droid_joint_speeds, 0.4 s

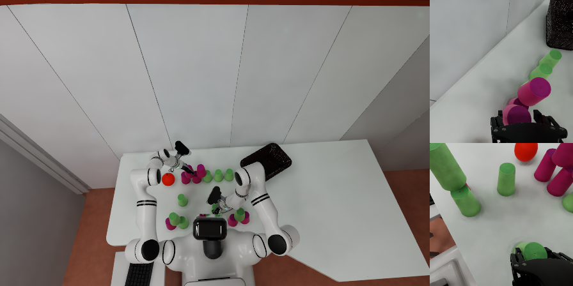R joints 111 99 -37 100 158 22 163, 285 -17 74, 20 34 -92, 86 -50 0, 46. L joints -97 -84 43 -48 -25 -38 67, 497 127 159, 25 -30 -92, -77 -64 0, 61. Camera -153 -14 1431, 54 -2 -84, -6 -100 -2

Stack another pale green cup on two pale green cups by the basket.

[0.02, 0.00, 0.00, 0.02, 0.01, 0.01, 0.00, 0.42, 0.00, 0.01, 0.00, 0.00, 0.00, 0.00, 0.00, 0.00]
